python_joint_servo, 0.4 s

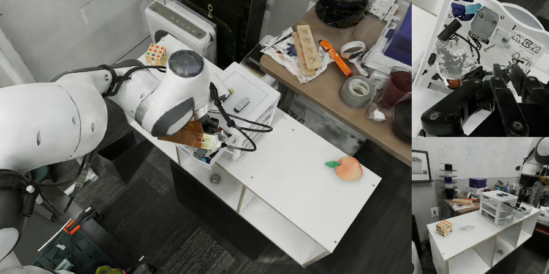R joints -8 4 8 -131 4 142 -31, 550 14 464, 10 6 -99, -47 88 1, 19. Camera 215 -326 1333, 35 31 -89, 67 -75 0
arm.servo_j([-0.136, 0.077, 0.143, -2.285, 0.064, 2.473, -0.542])
arm.gripper.move(0.019)

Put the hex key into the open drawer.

arm.servo_j([-0.130, 0.113, 0.141, -2.309, 0.055, 2.558, -0.503])
arm.gripper.move(0.009)
